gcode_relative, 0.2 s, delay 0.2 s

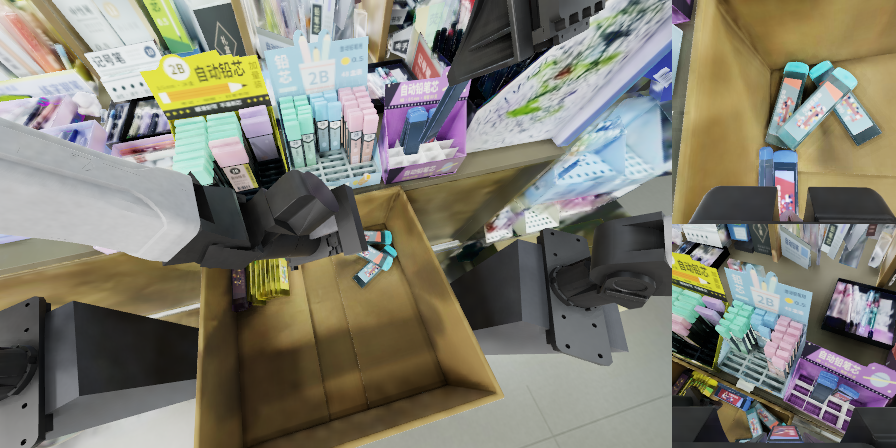R 196 -200 372, 61 39 -69, 49 -87 -6, 27. L 155 -11 82, 29 -51 -81, -95 -10 -28, 0. Camera -42 -28 519, 48 -7 -88, -14 -99 0

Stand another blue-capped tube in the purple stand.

T1 G91 G1 X17.5 Y-14.4 Z0.7 A-2.4 B2.1 C-6.5 S16.9
T2 G91 G1 X2.8 Y-0.6 Z-3.7 A0.5 B-0.3 C0.0 S0.0
